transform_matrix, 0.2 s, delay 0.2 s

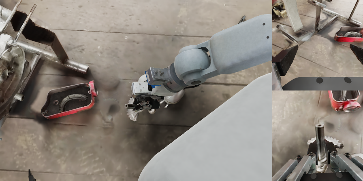R 276 -68 106, 14 55 -83, 88 -45 -15, 15. L 305 333 235, 79 -21 -57, -27 -96 -1, 101. Camera 108 52 1194, 19 -14 -97, -60 -80 0
right matrix: 0.452 0.881 0.136 0.276 0.709 -0.448 0.545 -0.068 0.542 -0.150 -0.827 0.106; gripper: 0.015
left matrix: 0.547 -0.271 0.792 0.305 -0.166 -0.962 -0.215 0.333 0.821 -0.014 -0.571 0.235; gripper: 0.101

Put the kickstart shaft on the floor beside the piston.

right matrix: 0.427 0.897 0.116 0.279 0.733 -0.419 0.536 -0.078 0.529 -0.144 -0.836 0.071; gripper: 0.000
